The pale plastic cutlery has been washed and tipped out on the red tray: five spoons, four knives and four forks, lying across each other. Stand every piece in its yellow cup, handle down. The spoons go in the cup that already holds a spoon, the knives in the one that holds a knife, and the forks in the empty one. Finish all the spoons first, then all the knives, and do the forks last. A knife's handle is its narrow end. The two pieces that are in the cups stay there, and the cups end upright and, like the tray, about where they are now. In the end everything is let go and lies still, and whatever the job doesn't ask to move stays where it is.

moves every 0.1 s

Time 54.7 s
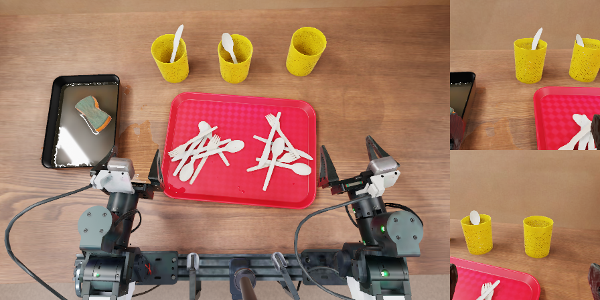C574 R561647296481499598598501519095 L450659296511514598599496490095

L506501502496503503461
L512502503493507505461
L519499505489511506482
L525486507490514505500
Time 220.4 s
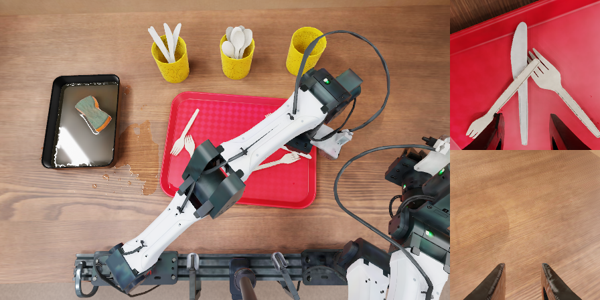C574 R603659295539552576589501454026 L541680308498600500460499408035

hold
hold
hold
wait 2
L495505503501499503488
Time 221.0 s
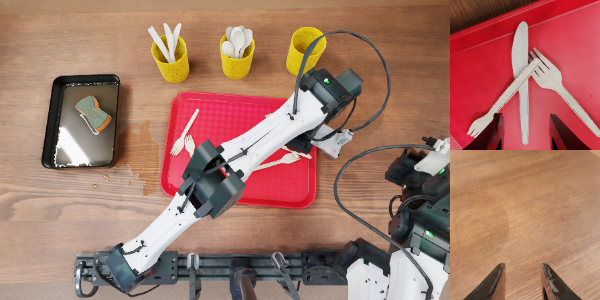C574 R603659295539552576589501454026 L541680308498600500460499409032

L490510505503499506488
L485518507504499510494
L479527506504499513500
L480532506503499512500
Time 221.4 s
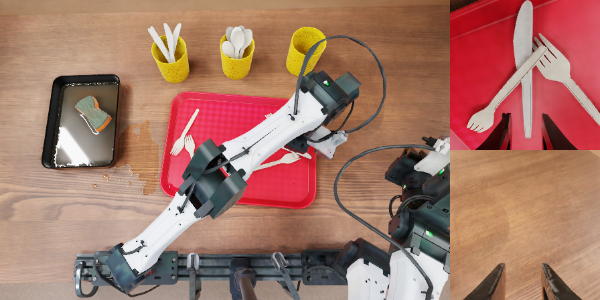C574 R603659295539552576589501454026 L538684310491599505459501409023

L482533504502498511500
L486528502501498508500
L488527501500498506500
L490525499499498505500
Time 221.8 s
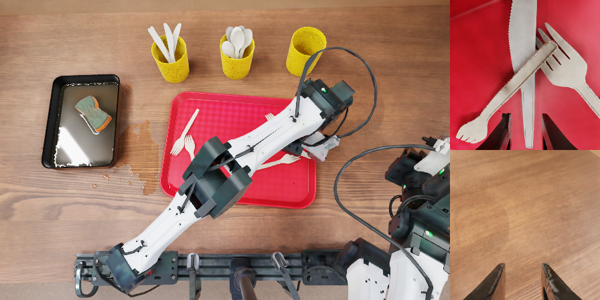C574 R603659295539552576589501454026 L536690311486599507459501409023

L490522498499498504500
L491520497499498503500
L491517497499498503500
L492510498499498502500
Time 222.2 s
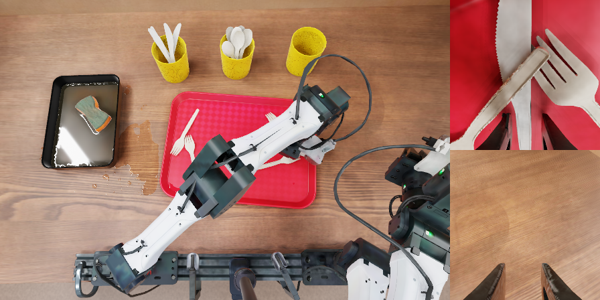C574 R603659295539552576589501454026 L535695311484599507459500409023

L493507499
L493506498
L494504499
L494503499
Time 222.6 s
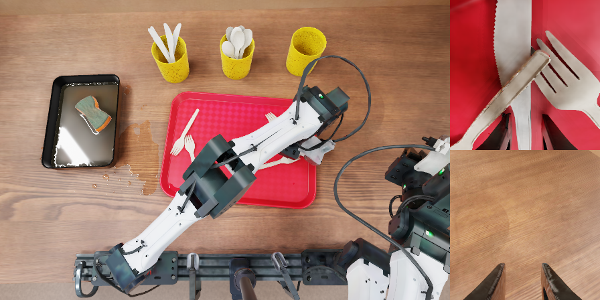C574 R603659295539552576589501454026 L535696311484599507459500409023

L494503499
L494503499
L494504498
L495503498
L495503498
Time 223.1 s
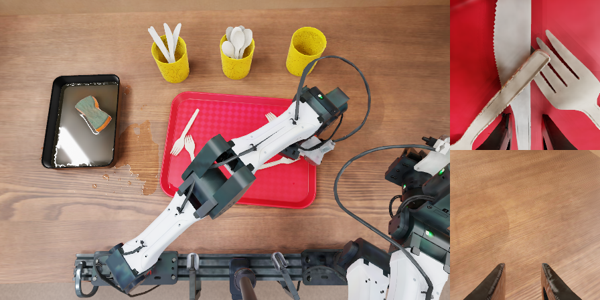C574 R603659295539552576589501454026 L535696311485599507459500409023

L496503498499499502477
L497503498499499501477
L498503497498500501492
L499503498498500501492
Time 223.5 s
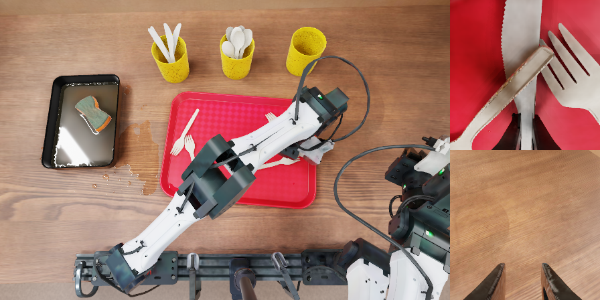C574 R603659295539552576589501454026 L534696311484598508460501408010

L499503498499500501492
L503499501
L507495505
L512489507
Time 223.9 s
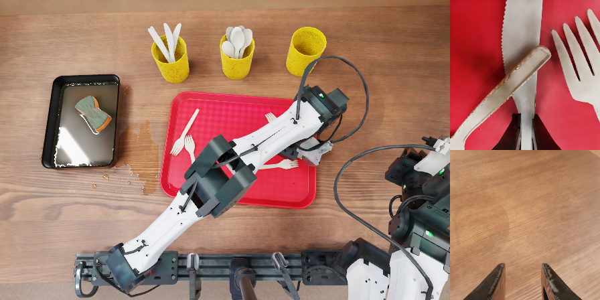C574 R603659295539552576589501454026 L533696310479598505460496408010

L515483508502500496492
L513480500503500495492
L511479491504500494492
L506480481503500494492
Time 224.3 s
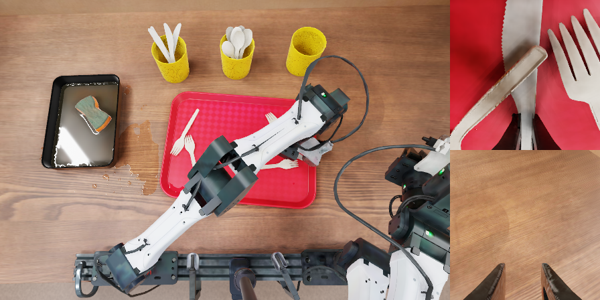C574 R603659295539552576589501454026 L532696310478597503461494408010

L506476474503501494492
L508476479503501494492
L510471482504500493492
L510466484505500493492
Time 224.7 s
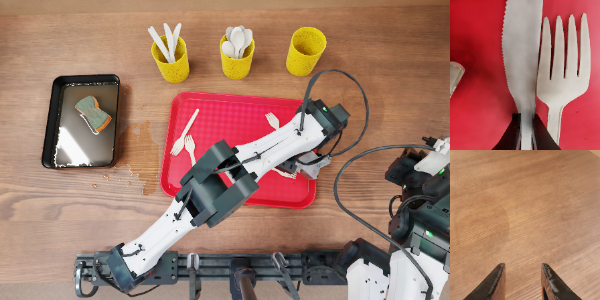C574 R603659295539552576589501454026 L530695300475597502461492408010

L510460486505500492492
L511458489505500491492
L512463496505500491492
L512471500505500492492
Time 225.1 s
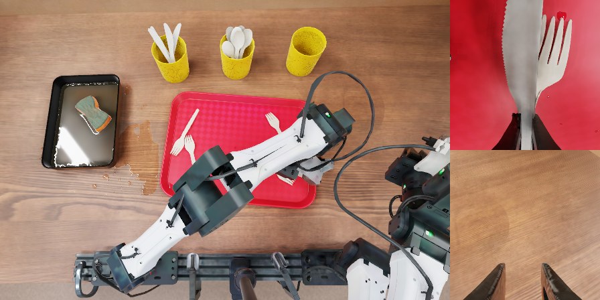C574 R603659295539552576589501454026 L530690297477597503461494408010

L511476501504501493492
L511478501504501494492
L511478501504501494492
L511478501504501494492
L510479502503501494492
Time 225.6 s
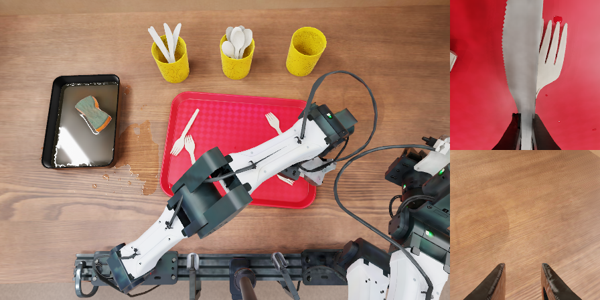C574 R603659295539552576589501454026 L531688296479598504461496408010

L508483503503501495492
L506489503502500496492
L504495502
L503498502
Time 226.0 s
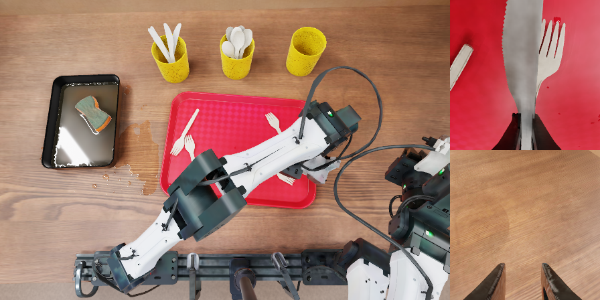C574 R603659295539552576589501454026 L532684296482598506461499408010

L503499501
L502500501
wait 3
L495498504499496499492
L490494509498493497492
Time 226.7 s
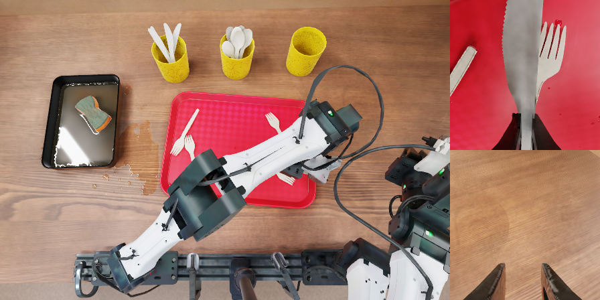C574 R603659295539552576589501454026 L533684297483598506461499408010

L483488517497486494492
L476483525497481492492
L470483529497477491492
L469486527496476491492
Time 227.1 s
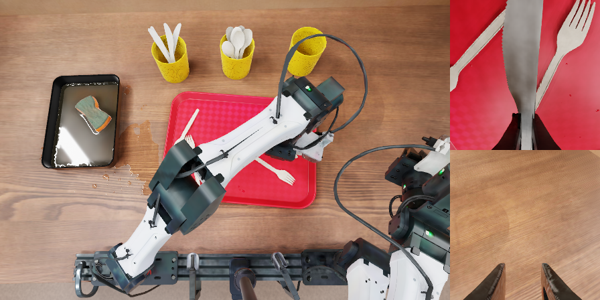C574 R603659295539552576589501454026 L527677305493600503478501402010

L470488524495476490492
L471489523495476490492
L472488523496476490492
L472488523497475490492
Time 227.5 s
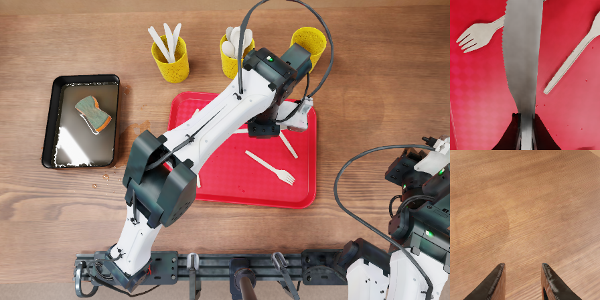C574 R603659295539552576589501454026 L518670314505600502503501400010

L472488523498475489492
L472488523498475489492
L471488523498475490492
L472489523498476490492
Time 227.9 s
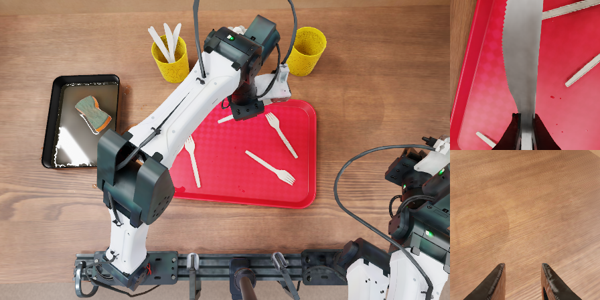C574 R603659295539552576589501454026 L510663323517598507528502404010

L472489523499476490492
L471490523500475490492
L471489523501475490492
L471489523501475490492
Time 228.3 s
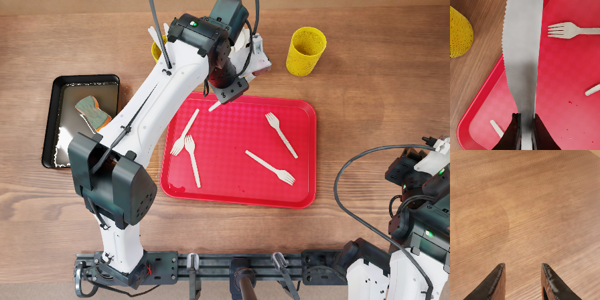C574 R603659295539552576589501454026 L502657333526595518551502414010

L470489524501475491492
L470490524502475491492
L470491525502475492492
L469491524503475492492
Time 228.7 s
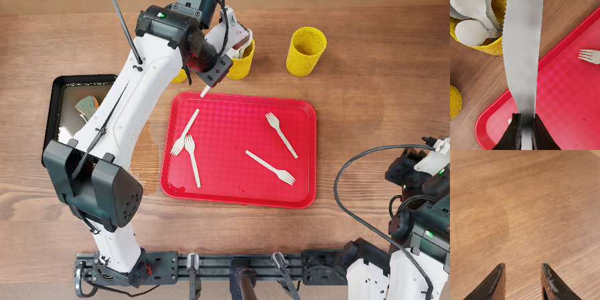C574 R603659295539552576589501454026 L494650342530590531570501429010

L469491525503475492492
L468490525504474493492
L467492526504474494492
L465492527505473495492
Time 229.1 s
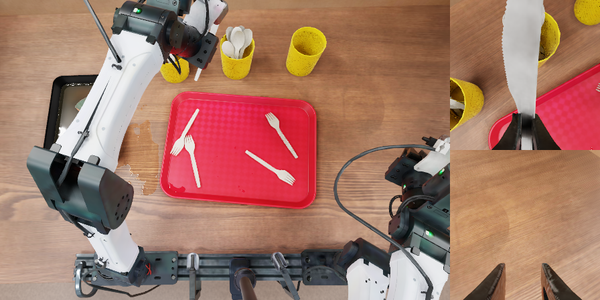C574 R603659295539552576589501454026 L487643351530584546585499447010

L463495527506473496492
L462496528507472497492
L461500526506472498492
L460504526506472498492
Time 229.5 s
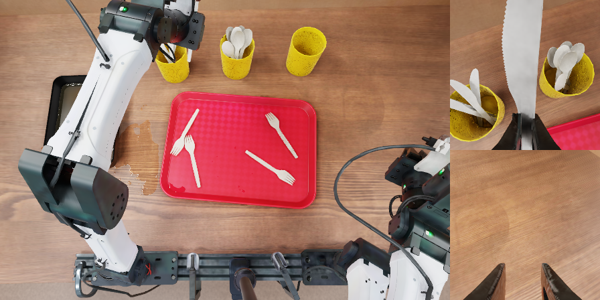C574 R603659295539552576589501454026 L480638361522575562595498469010

L459508526506472499492
L458511526506471500492
L458515526505471501492
L458520527505472501492
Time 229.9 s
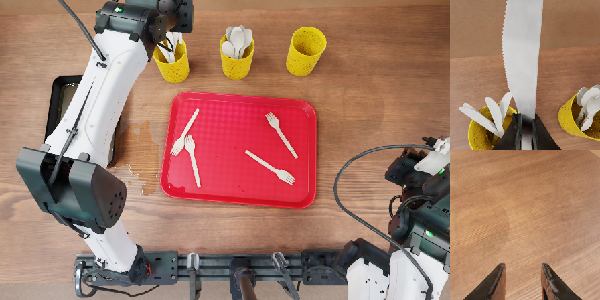C574 R603659295539552576589501454026 L472633369508565576600497492010

L459530526502476502492
L461541525498479503492
L467554519494485504492
L474554515494490503492
